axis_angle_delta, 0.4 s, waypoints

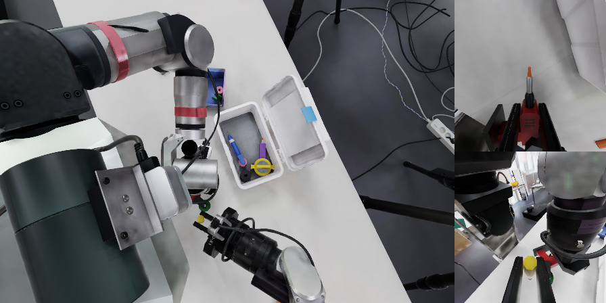R 96 -61 225, -60 73 -33, 80 56 -20, 18. L 115 38 88, -3 -4 -100, 82 -58 0, 26. Camera 182 -23 918, 6 14 -99, 91 -40 0

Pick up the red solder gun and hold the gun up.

right position: 0.2 0.5 -0.6; rotation: 0.57 -0.56 -0.60 1.7; gripper: 0.0
left position: 0.0 -0.2 0.1; rotation: 0.30 -0.17 -0.94 0.9; gripper: 0.0
